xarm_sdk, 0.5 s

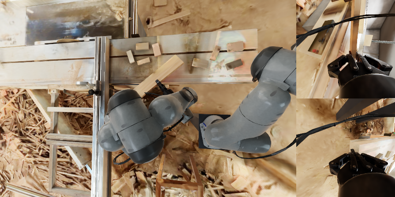R 331 -552 102, 0 47 -88, 0 88 47, 0. L 296 118 180, 70 57 -42, 33 27 91, 18. Camera 152 6 1148, 3 18 -98, 1 -98 -18
right.set_servo_cartesian([331.3, -551.8, 101.9, 152.1, -0.1, -179.9])
right.set_gripper_position(0)
left.set_servo_cartesian([296.0, 118.2, 180.4, 115.1, 0.3, 129.2])
left.set_gripper_position(173)

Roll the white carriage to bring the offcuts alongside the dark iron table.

right.set_servo_cartesian([331.2, -530.3, 102.3, 152.4, -0.1, -180.0])
right.set_gripper_position(3)
left.set_servo_cartesian([330.4, 111.0, 233.8, 131.4, 1.1, 136.0])
left.set_gripper_position(0)
